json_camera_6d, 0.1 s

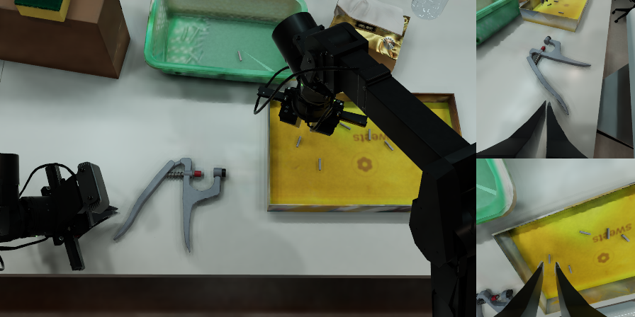R 111 -55 892, 1 30 95, 95 30 -11, 18. L -200 84 847, 71 1 71, 34 87 -35, 0. Camera 850, 2 -39 -92
{"right": {"position": [0.111, -0.055, 0.892], "rotation": [0.323, -0.904, 0.280, 0.946, 0.304, -0.110], "gripper": 0.018}, "left": {"position": [-0.200, 0.084, 0.847], "rotation": [0.621, -0.487, -0.614, 0.337, 0.873, -0.352], "gripper": 0.000}}

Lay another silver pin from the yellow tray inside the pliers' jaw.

{"right": {"position": [0.110, -0.052, 0.899], "rotation": [0.323, -0.904, 0.280, 0.946, 0.304, -0.110], "gripper": 0.013}, "left": {"position": [-0.200, 0.084, 0.847], "rotation": [0.620, -0.489, -0.614, 0.338, 0.872, -0.354], "gripper": 0.000}}
